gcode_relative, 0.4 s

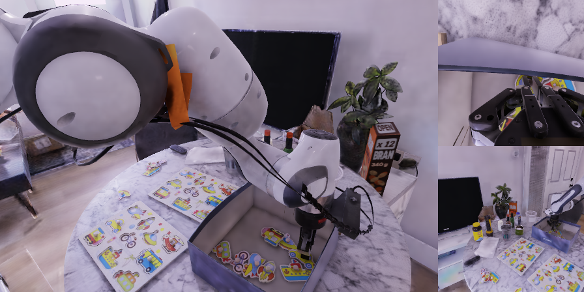R 609 -293 23, -3 -4 -100, -98 -18 4, 12. Camera 147 -421 599, 66 58 -48, 64 -77 -6

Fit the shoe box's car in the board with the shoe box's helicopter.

G91 G1 X-10.8 Y27.6 Z100.0 A-0.1 B-0.3 C0.5 S0.5
